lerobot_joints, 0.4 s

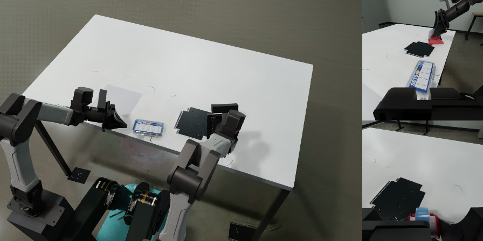R joints -10 112 69 5 -29 -19, 502 -268 54, 77 36 -53, 41 -91 -2, 61. L joints -3 108 52 17 56 33, 404 99 40, 39 -85 -35, -91 -42 1, 1. Camera -210 -371 1049, 57 21 -80, 34 -94 0
{"right_j1.pos": -9.9, "right_j2.pos": 112.5, "right_j3.pos": 69.4, "right_j4.pos": 5.4, "right_j5.pos": -28.8, "right_j6.pos": -19.5, "right_grip.pos": 82, "left_j1.pos": -3.2, "left_j2.pos": 108.0, "left_j3.pos": 51.7, "left_j4.pos": 17.4, "left_j5.pos": 55.9, "left_j6.pos": 32.7, "left_grip.pos": 2}

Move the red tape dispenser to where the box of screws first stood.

{"right_j1.pos": -10.1, "right_j2.pos": 112.9, "right_j3.pos": 68.9, "right_j4.pos": 7.4, "right_j5.pos": -29.1, "right_j6.pos": -19.3, "right_grip.pos": 68, "left_j1.pos": -3.2, "left_j2.pos": 108.0, "left_j3.pos": 51.7, "left_j4.pos": 17.4, "left_j5.pos": 55.9, "left_j6.pos": 32.7, "left_grip.pos": 3}
